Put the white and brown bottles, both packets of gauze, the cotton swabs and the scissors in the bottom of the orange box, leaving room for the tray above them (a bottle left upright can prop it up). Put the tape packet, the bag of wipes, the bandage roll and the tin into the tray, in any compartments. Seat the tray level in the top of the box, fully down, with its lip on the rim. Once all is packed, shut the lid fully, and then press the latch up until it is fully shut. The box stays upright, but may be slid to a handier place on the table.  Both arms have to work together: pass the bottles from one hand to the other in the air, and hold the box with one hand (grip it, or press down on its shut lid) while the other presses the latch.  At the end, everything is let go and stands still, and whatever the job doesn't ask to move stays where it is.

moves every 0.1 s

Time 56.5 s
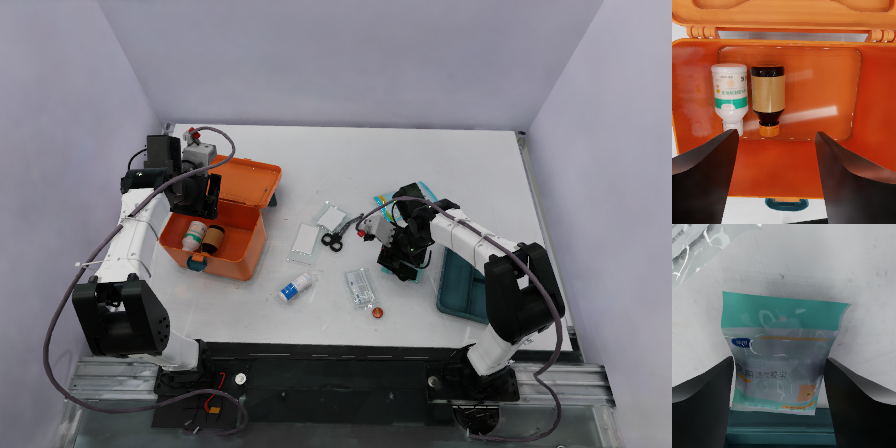C559 R538733364470595508532502595062 L418703386511585552598500479056

R522470510500520498490
R529482508498525497490
R532486510499528496490
R532485514502529495490
R532484516504529495490
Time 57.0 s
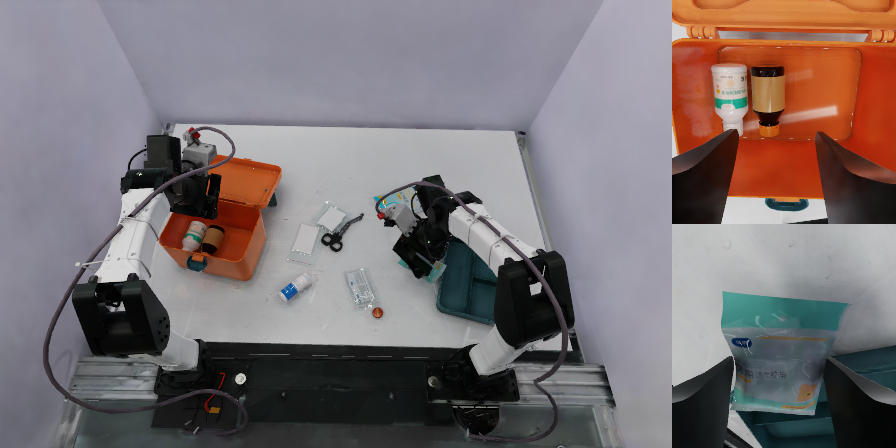C559 R548730363475597508555507583062 L418703386511585552598500479056

R532485516504529495490
R534486516504530496490
R535487516505530496490
R535487516506530496490
R535488515506529496490
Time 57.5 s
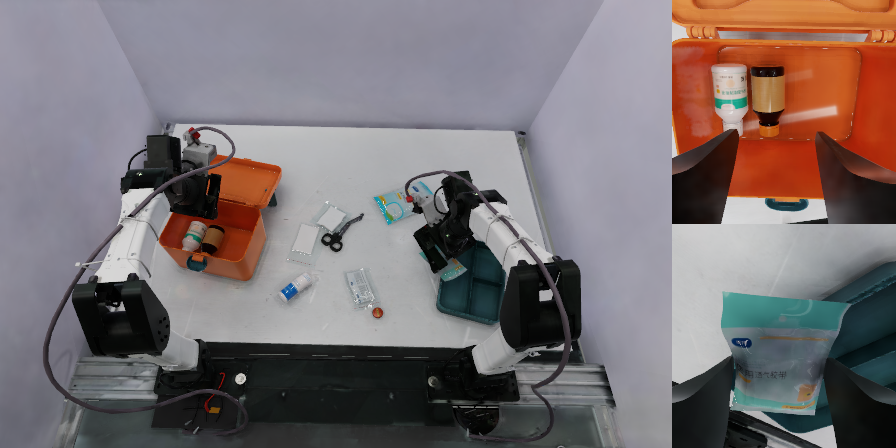C559 R561727364483598514580505560062 L418703386511585552598500479056

R535490514506529496490
R536493514506530496490
R536495513506530496490
R537497513507530496490
R537499514508530496490
